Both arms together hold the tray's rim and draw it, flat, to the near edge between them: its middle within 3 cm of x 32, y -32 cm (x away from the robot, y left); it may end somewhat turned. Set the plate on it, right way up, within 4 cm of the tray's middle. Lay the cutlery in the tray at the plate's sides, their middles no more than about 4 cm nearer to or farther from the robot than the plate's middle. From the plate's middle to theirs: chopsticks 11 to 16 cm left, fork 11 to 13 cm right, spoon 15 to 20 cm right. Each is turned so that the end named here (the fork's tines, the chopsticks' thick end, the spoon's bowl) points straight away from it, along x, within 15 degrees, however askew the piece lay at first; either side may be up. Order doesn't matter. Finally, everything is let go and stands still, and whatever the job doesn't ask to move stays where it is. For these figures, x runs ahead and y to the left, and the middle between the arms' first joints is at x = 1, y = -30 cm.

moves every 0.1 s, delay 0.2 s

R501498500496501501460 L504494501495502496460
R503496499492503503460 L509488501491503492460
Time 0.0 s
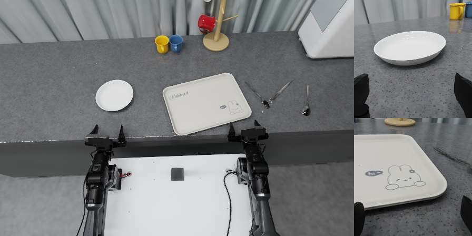C563 R569697347499528596600492503100 L421693340497517599599514500100

R504493500488504504460 L515480503486505488460
R505483501488506505467 L519474506484505485465
R505475503489506506481 L522473509482505484479
R505475504489507506494 L524475511480505483493
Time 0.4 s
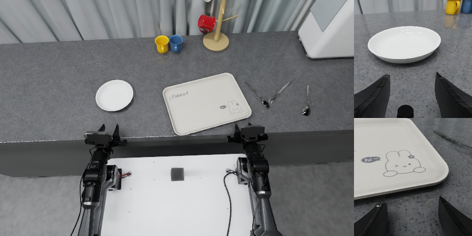C563 R569701346501542591600495501039 L424689341503530595600505495039

R505477505489507506500 L526477513479505484500
R505478506489507506500 L528478514479504485500
R505478507488507506500 L530480516478503486500
R505479507488507506500 L532482518478502487500
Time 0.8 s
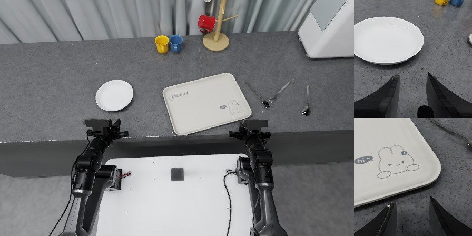C563 R571698346504556583600500495033 L432682344514549586599487491033

R505480508488507506500 L532486519477500489500
R506481509488508507500 L534488520477500490500
R506482510488508507500 L536492519477499492500
R506482510488508507500 L537494518477499493500
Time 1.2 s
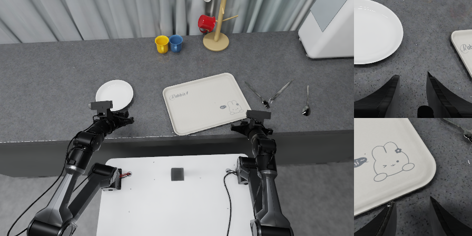C563 R572695348506571570599505486033 L443677352524568570596471495033

R505484510488507507500 L538498516478498495500
R506485510488507507500 L537500515478498496500
R506486511488507507500 L538504512479498497500
R506486511487507507500 L538504509480497498500
